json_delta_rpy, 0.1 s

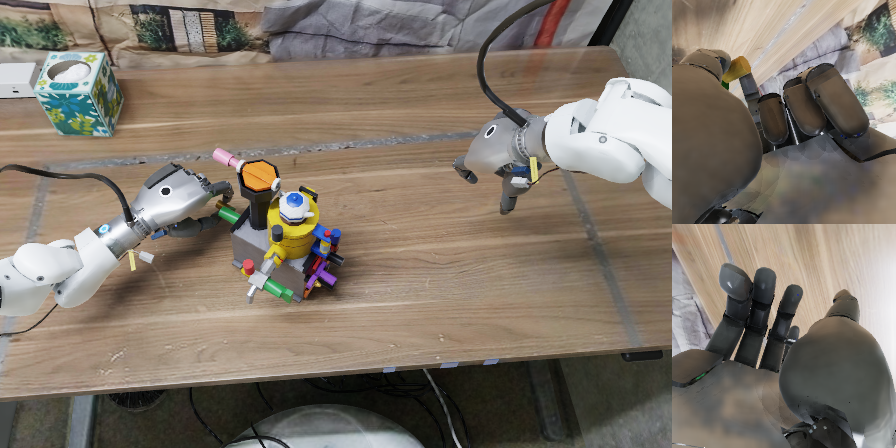R 504 -275 208, -13 5 -99, 90 43 -10, 58, tips -67 129 239, -68 201 238, -92 134 186, -105 129 163, -107 127 139. L 598 150 64, 52 -30 -80, 70 -39 60, 13, tips -68 149 217, -67 174 217, -36 153 135, -15 153 131, 1 157 123. Camera 23 -17 876, 55 -3 -84, -5 -100 0

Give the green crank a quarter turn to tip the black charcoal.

{"right": {"grip": 0.64}, "left": {"position": {"x": -0.5, "y": 0.3, "z": -2.3}, "rotation": {"roll": 0.1, "pitch": -0.1, "yaw": 0.0}, "grip": 0.11}}
